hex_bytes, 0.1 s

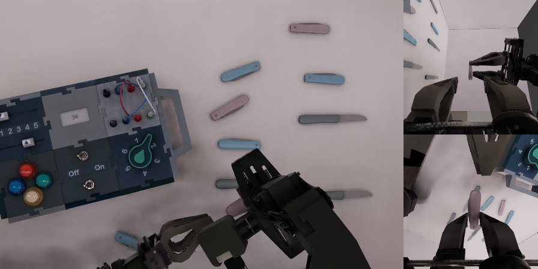R 159 642 -44, 0 100 0, -53 0 85, 22. L 76 650 -82, 85 0 53, 0 -100 0, 44. Camera 844, 11 99 9, 99 -11 0

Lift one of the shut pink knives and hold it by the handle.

8258067FF7EE80E7F4FFF8008008008008008005C1
